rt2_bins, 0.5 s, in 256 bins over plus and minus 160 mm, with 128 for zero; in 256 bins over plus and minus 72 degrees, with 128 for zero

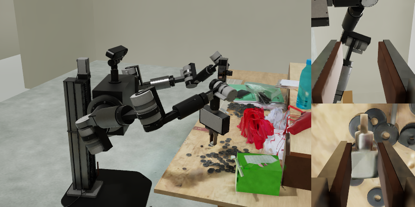R 623 -365 76, 2 19 -98, 72 -68 -11, 15. L 651 -49 306, -13 -99 9, 1 9 100, 22. Base. Head -18 22. Camera 565 -1862 802, -13 93 -34, 99 14 0

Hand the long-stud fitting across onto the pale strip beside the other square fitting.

0 134 177 171 156 143 114 255 128 128 128 128 128 128 177 128 128 128 128 128
